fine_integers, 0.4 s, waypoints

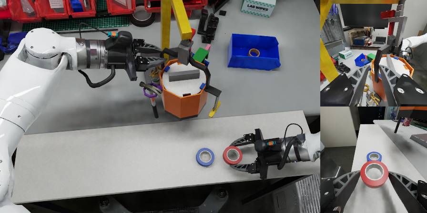R 321 -196 44, 12 81 -58, 99 -15 -1, 58. L 546 7 277, 12 -95 -28, -99 -13 0, 21. Camera 94 51 899, 44 -4 -90, -8 -100 0
32089,-19586,4432,-17875,-15382,-9165,5773,54624,724,27730,15182,-13367,11451,2131

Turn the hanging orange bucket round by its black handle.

32102,-19588,4433,-17870,-15379,-9164,1788,55856,-739,27409,14295,-13640,11115,2132
